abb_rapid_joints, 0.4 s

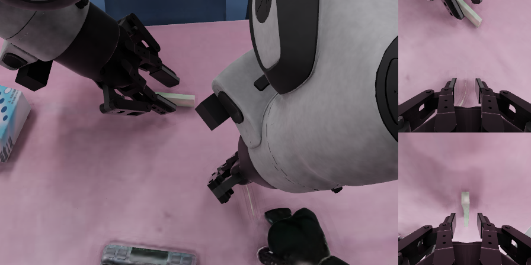R joints 42 13 -12 -151 106 145 -19, 338 13 31, 6 64 -77, -99 11 1, 33. L joints -16 21 3 -132 -25 138 103, 442 105 30, -26 -21 -94, -64 77 0, 29. Camera 649 48 542, -44 2 -90, 2 100 1
T_ROB_R: MoveAbsJ [42.3,13.3,-12.3,-151.3,106.1,144.6,-19.1], vmax, fine, tool0;
T_ROB_R: g_MoveTo 32.9;
T_ROB_L: MoveAbsJ [-15.6,20.8,2.6,-132.5,-25.3,138.0,103.3], vmax, fine, tool0;
T_ROB_L: g_MoveTo 28.7;

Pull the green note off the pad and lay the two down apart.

T_ROB_R: MoveAbsJ [42.2,14.2,-12.3,-151.0,107.3,144.2,-20.6], vmax, fine, tool0;
T_ROB_R: g_MoveTo 0.0;
T_ROB_L: MoveAbsJ [-15.6,21.6,2.5,-132.1,-25.4,138.3,103.9], vmax, fine, tool0;
T_ROB_L: g_MoveTo 0.0;
